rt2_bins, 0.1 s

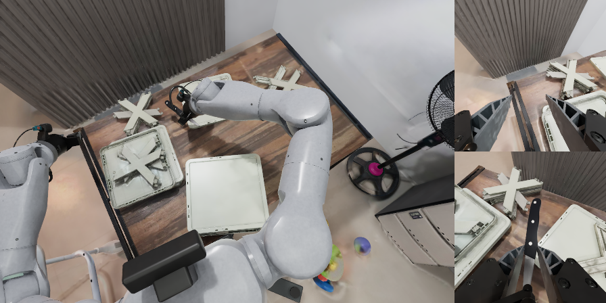R 562 -138 105, 43 31 -85, 55 -83 -3, 20. L 608 262 175, 68 -19 -71, -27 -96 0, 57. Camera 45 -84 935, 34 -16 -93, -43 -90 0

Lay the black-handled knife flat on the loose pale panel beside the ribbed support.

0 140 116 122 126 128 104 255 128 128 128 128 128 128 78
